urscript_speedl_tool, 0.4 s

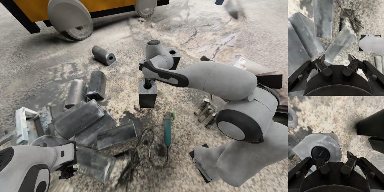R 51 625 493, 0 100 0, 54 0 84, 78. L -371 617 -37, 0 100 -4, 38 -4 -92, 85. Camera 911, 0 87 50, 100 1 0

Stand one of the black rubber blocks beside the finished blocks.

speedl(in_tool([0.001, 0.000, 0.035, 0.00, 0.00, 0.00]), a=5) # right
rq_move(21) # right
speedl(in_tool([0.000, 0.000, 0.000, 0.00, 0.00, 0.00]), a=5) # left
rq_move(0) # left
